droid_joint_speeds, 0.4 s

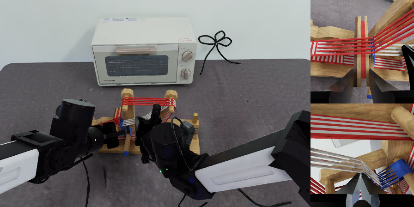R joints 50 116 58 49 23 110, 406 63 131, 89 43 -15, -26 21 -94, 0. L joints -24 84 48 -5 0 -28, 371 134 109, 69 -32 -66, -7 -93 37, 21. Camera -38 32 606, 73 -3 -69, -3 -100 0

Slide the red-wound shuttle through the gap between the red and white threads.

[0.05, -0.18, -0.02, -0.16, 0.05, 0.01, 1.00, 0.00, 0.00, 0.01, -0.01, 0.00, -0.01, 0.62]
